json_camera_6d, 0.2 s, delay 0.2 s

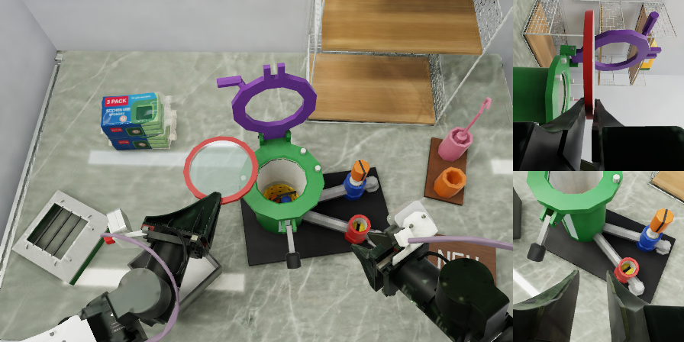R 173 113 681, -53 -54 65, 82 -53 22, 29. L -74 48 696, 23 -88 42, -5 -44 -90, 8. Camera 869, -3 -43 -90
{"right": {"position": [0.173, 0.113, 0.681], "rotation": [-0.226, -0.653, -0.723, 0.820, -0.528, 0.220], "gripper": 0.029}, "left": {"position": [-0.074, 0.048, 0.696], "rotation": [-0.971, -0.186, 0.149, -0.053, -0.441, -0.896], "gripper": 0.008}}

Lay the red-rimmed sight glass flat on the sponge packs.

{"right": {"position": [0.173, 0.113, 0.681], "rotation": [-0.226, -0.651, -0.725, 0.819, -0.530, 0.220], "gripper": 0.030}, "left": {"position": [-0.121, 0.037, 0.719], "rotation": [-0.975, -0.188, 0.117, -0.015, -0.471, -0.882], "gripper": 0.000}}
